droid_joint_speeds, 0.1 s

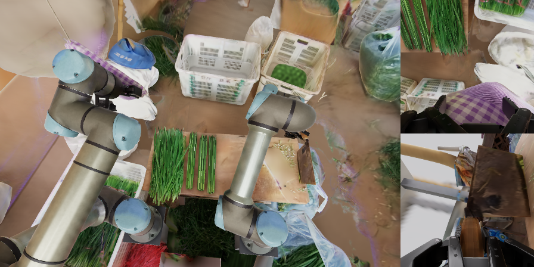R joints 74 -34 72 -28 -155 88, 480 -504 91, -65 -75 7, -21 9 -97, 33. L joints 73 -127 112 -104 -82 -15, 375 313 438, 51 0 -86, -1 100 0, 88. Camera -127 2 1028, 52 3 -85, 8 -100 1

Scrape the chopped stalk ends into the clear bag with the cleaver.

[-0.04, -0.04, 0.10, 0.00, -0.18, 0.04, 1.00, 0.00, 0.00, 0.00, 0.00, 0.00, 0.00, 0.00]
